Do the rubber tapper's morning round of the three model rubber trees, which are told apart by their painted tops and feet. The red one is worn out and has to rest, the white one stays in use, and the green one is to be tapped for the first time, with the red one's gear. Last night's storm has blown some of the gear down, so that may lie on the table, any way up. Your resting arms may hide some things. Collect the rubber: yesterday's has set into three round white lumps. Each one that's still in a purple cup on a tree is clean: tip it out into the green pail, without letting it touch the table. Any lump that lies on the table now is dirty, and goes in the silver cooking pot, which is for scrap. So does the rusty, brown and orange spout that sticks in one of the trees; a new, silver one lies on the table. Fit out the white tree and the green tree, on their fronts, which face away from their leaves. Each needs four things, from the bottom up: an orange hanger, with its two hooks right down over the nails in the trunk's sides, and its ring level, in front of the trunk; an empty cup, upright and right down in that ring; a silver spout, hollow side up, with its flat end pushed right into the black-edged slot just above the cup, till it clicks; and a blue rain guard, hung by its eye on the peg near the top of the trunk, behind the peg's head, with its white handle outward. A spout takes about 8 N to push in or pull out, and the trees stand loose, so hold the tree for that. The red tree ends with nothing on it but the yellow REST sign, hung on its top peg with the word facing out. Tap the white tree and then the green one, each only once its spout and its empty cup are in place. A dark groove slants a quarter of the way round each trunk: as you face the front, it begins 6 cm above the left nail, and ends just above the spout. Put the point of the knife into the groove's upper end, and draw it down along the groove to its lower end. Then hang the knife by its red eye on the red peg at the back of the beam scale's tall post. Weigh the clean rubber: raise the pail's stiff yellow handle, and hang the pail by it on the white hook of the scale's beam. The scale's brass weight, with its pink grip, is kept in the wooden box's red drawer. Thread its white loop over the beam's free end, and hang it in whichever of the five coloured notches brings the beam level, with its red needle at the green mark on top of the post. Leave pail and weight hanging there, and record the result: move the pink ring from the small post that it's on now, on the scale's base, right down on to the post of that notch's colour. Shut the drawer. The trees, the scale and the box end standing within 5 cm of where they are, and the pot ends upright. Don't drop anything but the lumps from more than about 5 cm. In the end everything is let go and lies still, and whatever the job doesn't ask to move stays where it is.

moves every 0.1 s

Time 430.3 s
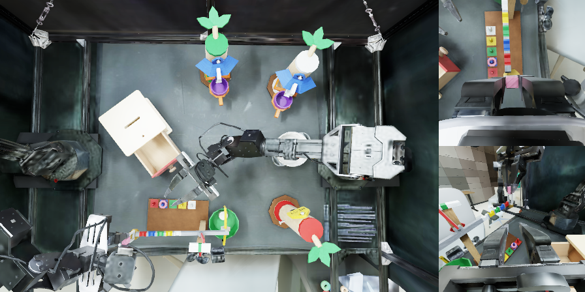C586 R466665226422501437437500578023 L445651205538592492507505600014

L510504499502499503490
L512505500503499503490
L516504500502499502490
L521503501
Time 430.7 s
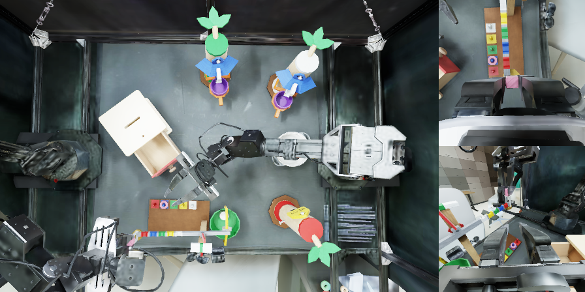C586 R466665226422501437437500578023 L448653204534594494507503600014

L525502502
L527502502
L528501502
L528502502
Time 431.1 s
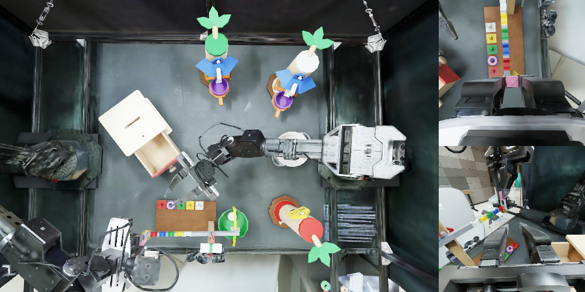C586 R466665226422501437437500578023 L454654203533594495507503600014

L528502503
L529501503
L529501503
L529501502
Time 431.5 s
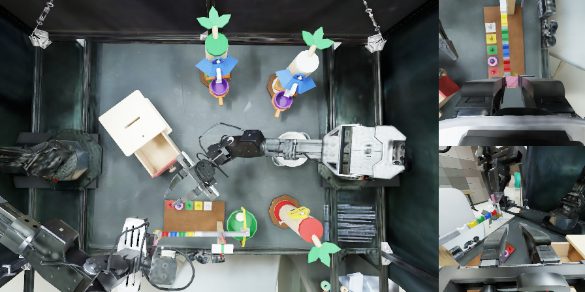C586 R466665226422501437437500578023 L462656203533594495507503600014

L524502503
L522502504501498498490
L515500504
L511498504
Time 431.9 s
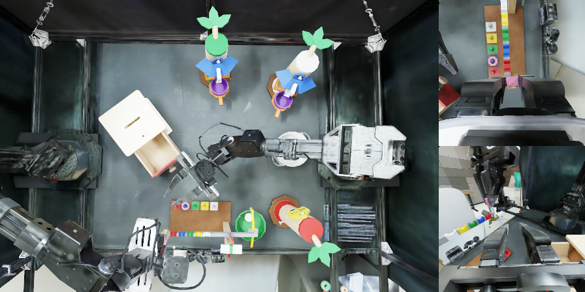C586 R466665226422501437437500578023 L466657203533594495507503600014

L508497505
L507497504
L507497504
L507498504
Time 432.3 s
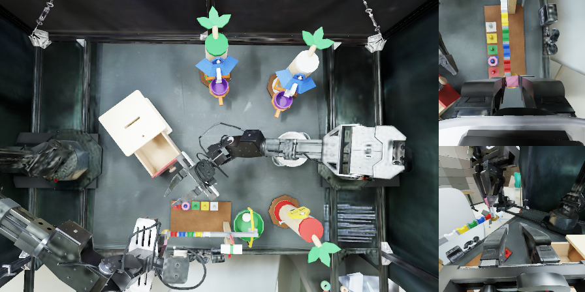C586 R466665226422501437437500578023 L467657203533594495507502600014

L507497504
L507497505
L507498505
L507497504
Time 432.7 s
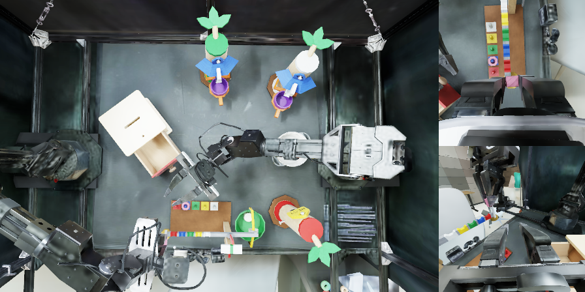C586 R466665226422501437437500578023 L467657203533594495507502600014

L506498505
L507497504
L507497505
L507497505
L506498505
L507497505
L507497505
L507497504
L507498504
L507497504
L507498505
L507497504
L507497504
L506498505
L506497505
L501496504
L498495502499499498490
L497493503499499495490
L497490504499499493490
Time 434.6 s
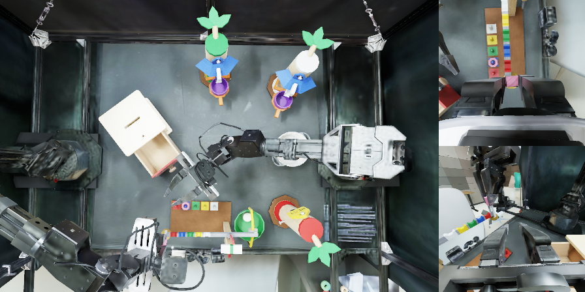C586 R466665226422501437437500578023 L467655203536593495506503600014

L497490504500499492490
L497491505500498493490
L495493502500499494490
L495496502500500495490
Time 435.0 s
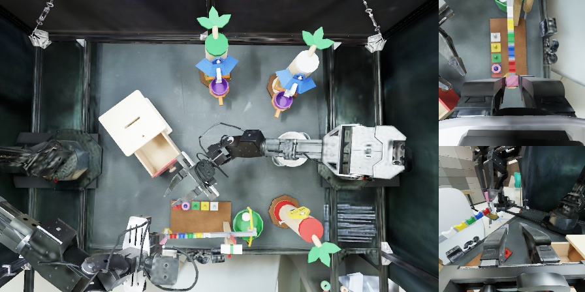C586 R466665226422501437437500578023 L466653204544590496505502600014

L496497501500500497490
L497499501
L497500500
L497500501
L497500501
L497500500
L497500500
L497500500
L497499500
L497499500
L497500500
L496500500
L497500500
L497500501
L497500501
L497500500
L497501500
L497500500
L497500500
L497500500
L496500500
L497500500
L497500501
L497500500
L497500500
L497501500499501501490
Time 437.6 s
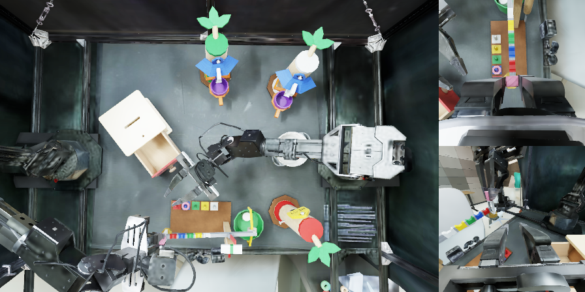C586 R466665226422501437437500578023 L466652204545589496505502600014

L496503500499501503490
L497502500
L498501501
hold
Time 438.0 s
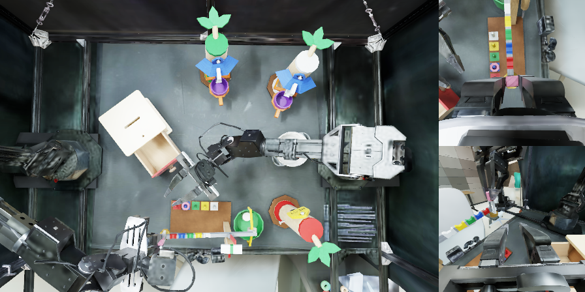C586 R466665226422501437437500578023 L465653204543590494506503600014

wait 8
L502500500
L504500500
L505500500500500499490
L506501499
L507501499501500498490
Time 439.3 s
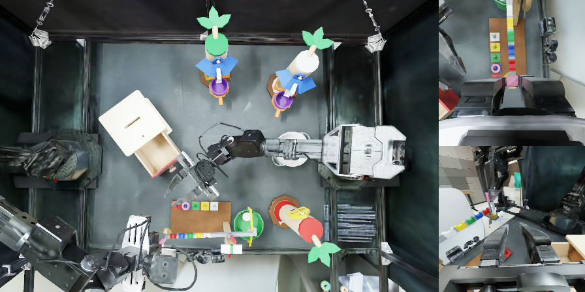C586 R466665226422501437437500578023 L466653205543590495506503600014

L508502499
L506502498
L505501498
L504501498
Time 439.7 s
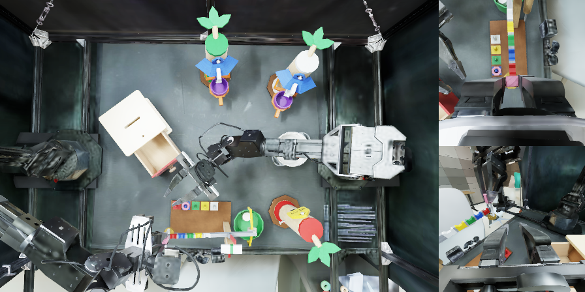C586 R466665226422501437437500578023 L468654204544590496506502600014

L503500498
L502500499
L502499499
L502499499
L502499498
L502499499
L502500499
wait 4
L501499498
hold
hold
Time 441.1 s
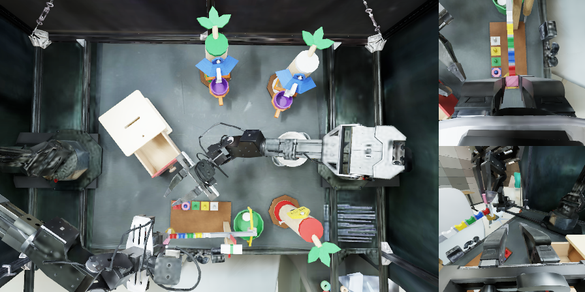C586 R466665226422501437437500578023 L469654204545589495506502600014

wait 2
L503501500
L506502500
L507502499
L506500500
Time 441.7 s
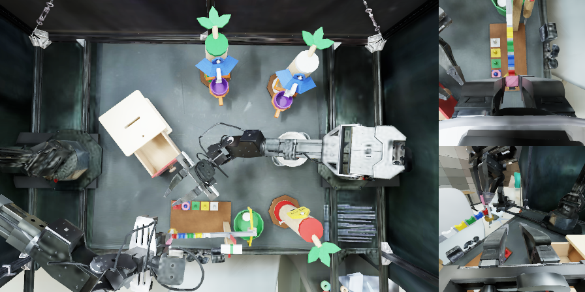C586 R466665226422501437437500578023 L470654204544589496505502600014

L506501500
L507500500
L509501500
L509501500
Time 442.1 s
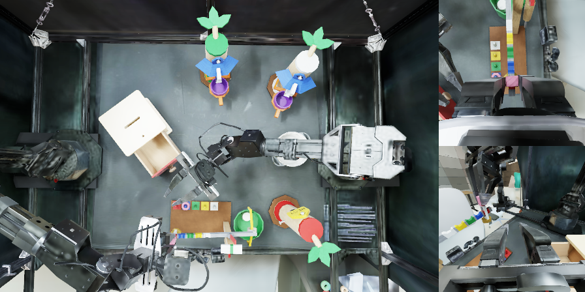C586 R466665226422501437437500578023 L473654204544590496505502600014

L509501500
L509500500
L509500500
L509500500
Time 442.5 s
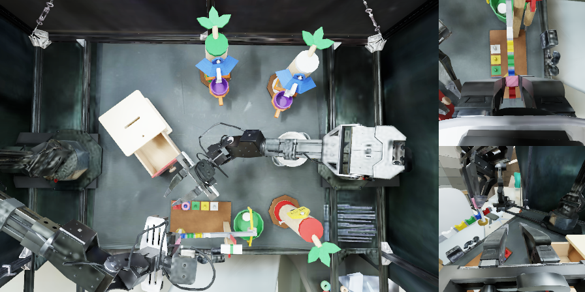C586 R466665226422501437437500578023 L476655204544590496505502600014

L509501499
L508500499
L509500500
L509500500
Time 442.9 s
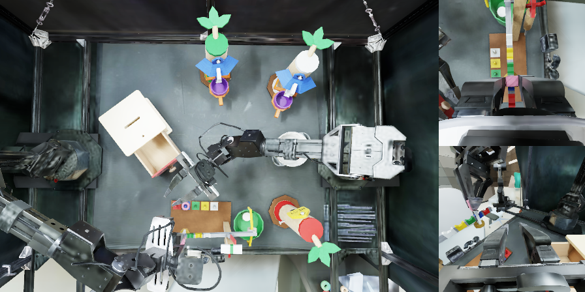C586 R466665226422501437437500578023 L478655203544590496505502600014

L509500501
L509500501
L509499501
L509500500
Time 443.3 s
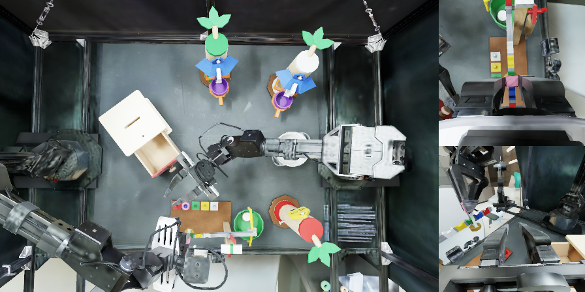C586 R466665226422501437437500578023 L481656203544590496505502600014

L509499500
L509499500
L508499501
L508500500
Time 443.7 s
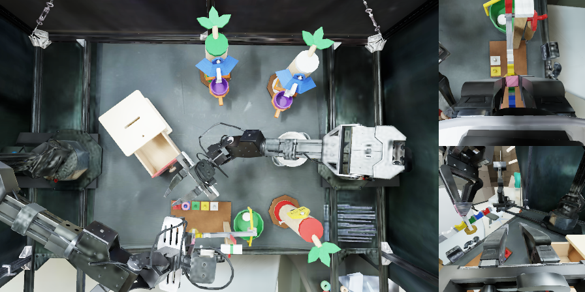C586 R466665226422501437437500578023 L484656203544590496505502600014

L508501500
L508500500
L508500500
L506499501
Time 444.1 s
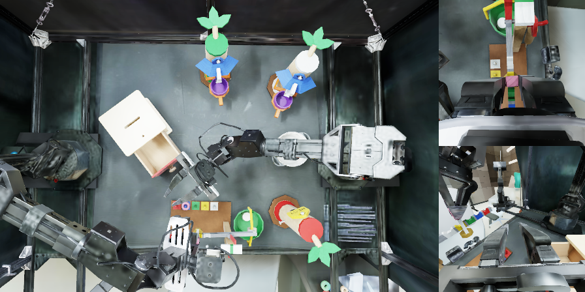C586 R466665226422501437437500578023 L487657203544590496505502600014

L503498501
hold
L500497500
hold
L500498500
hold
L500498500
L500498500
L500498501
L500498500
hold
L500498500
hold
hold
hold
L500498500
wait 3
L500498500
L500498500
L500498501
hold
hold
L498504500
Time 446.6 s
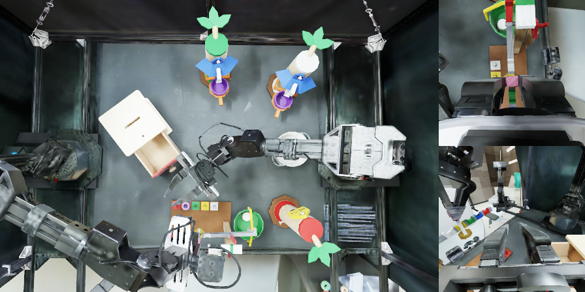C586 R466665226422501437437500578023 L488657203544589495506502600014

L497510501
L497515501
L497520502501500502490
L498518502
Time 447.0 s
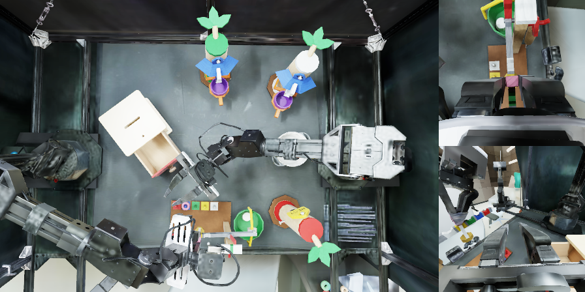C586 R466665226422501437437500578023 L488661203545589495507502600014

L499517502
L498515501
L498512501
L498510501
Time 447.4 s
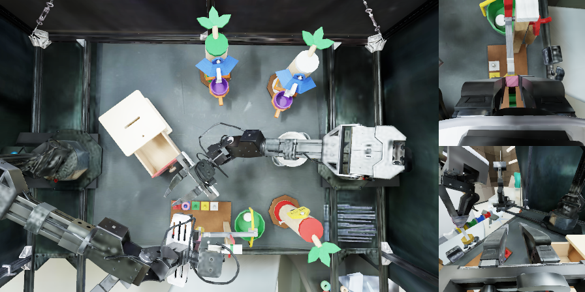C586 R466665226422501437437500578023 L488662203545589495507503600014

L498510501
L498510502
L498511501
L498510500
L498510501
L498511501
L498510502
L498509501
L498510501
L498509501
L498509501
L498510501
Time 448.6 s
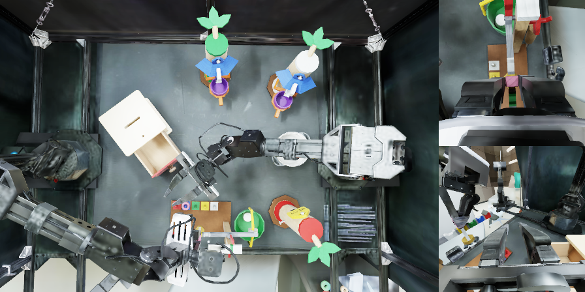C586 R466665226422501437437500578023 L488663203545589495506503600014

L498509501
L499507501
L499505501
L499504500
L499504500
L499504500
L499504500
L499504501
L499504500
L499504500
L500501500500500500523
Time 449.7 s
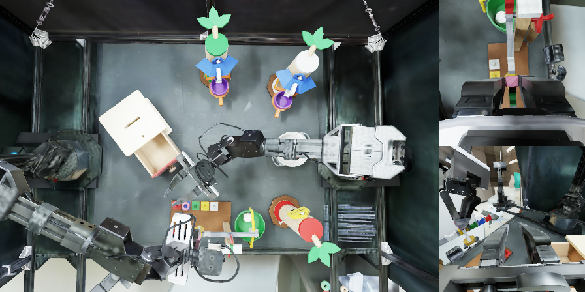C586 R466665226422501437437500578023 L488663203544590495506502600015

L500497498499501499523
L501497499500501499519
L500498499
L499498499
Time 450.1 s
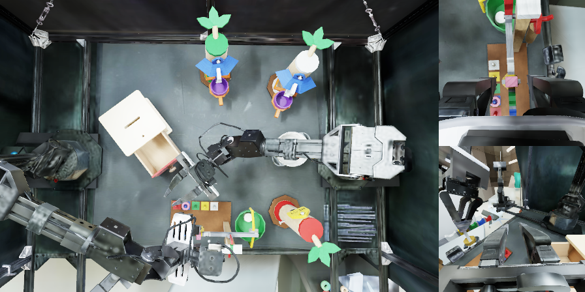C586 R466665226422501437437500578023 L488663203545589495506503600036

L500498499
L496491498499501499500
L493484496
L489473497
L485465498
L487469498
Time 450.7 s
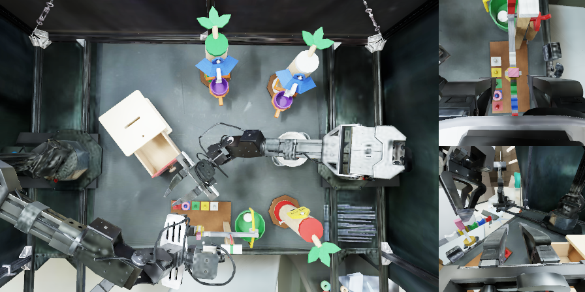C586 R466665226422501437437500578023 L485657204544590495506502600036

L490478499
L494486497
L498491498
L498494497
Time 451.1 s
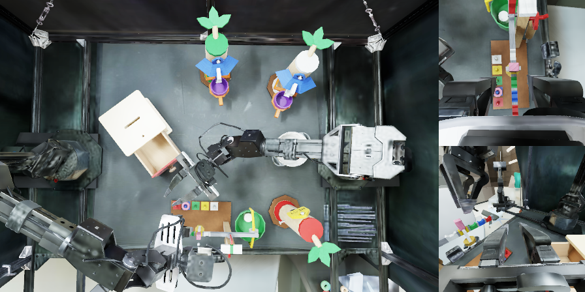C586 R466665226422501437437500578023 L483654205544589495506503600036

L498493496
L499493496
L498493496
L499492496
L499493497
L498493496
L499493496
L498494496
L499493497
L499492496
L499492496
L498494496
L498493496
L499492497
L499492496
L499493497
L498494496
L499492496
L498492496
L499492496
L499493496
L499493496
R505505503502500498500 L493496492497501500500
R511510508503500496500 L488498488494501500500
R523523510507497492500 L476503478486500500500
R531530512510496490500 L466509469479499500500
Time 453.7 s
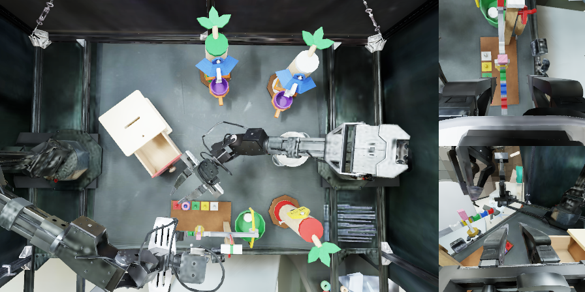C586 R471671228424509435435500576023 L478654200545588485506514599036

R542543514514494486500 L459515465473497501500
R551552515516493483500 L455519464470496502500
R552551515516493483500 L461528479472493503500
R550549514514493484500 L468533492475491503500
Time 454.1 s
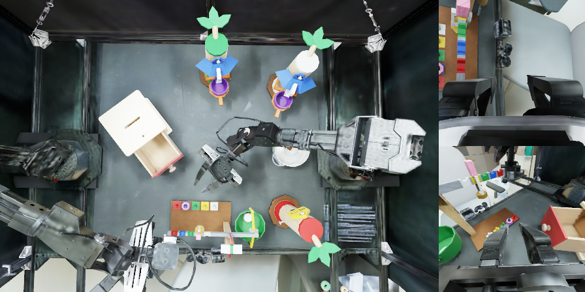C586 R487688232434535433429498570023 L465661189546579459500546589036

R542540511511495487500 L480539511482489500500
R536533509509496488500 L490542525486487496500
R525521506506497492500 L500552538497489488500
R518515506504498494500 L507559544506491481500
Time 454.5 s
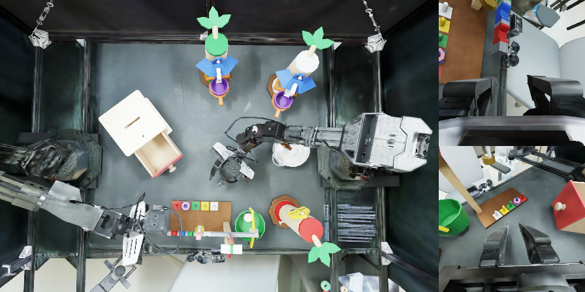C586 R497698235443549434425500566023 L462676197559567456495558582036

R511508503502500497500 L507555535514497478500
R506504502 L504542526515499484500
R504502501 L503543526521498483500
R503501501 L502548526525498484500
